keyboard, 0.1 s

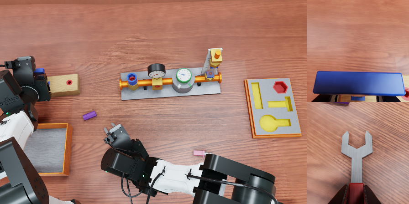R -117 883 183, -39 73 56, 83 0 56, 15. L -369 792 374, -8 61 79, 100 1 10, 37. Camera 896, -2 94 35, 100 2 0

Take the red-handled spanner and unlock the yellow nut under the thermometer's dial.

R> d5 r10 w2 e2 x15 L> r1 w1 j1 z2
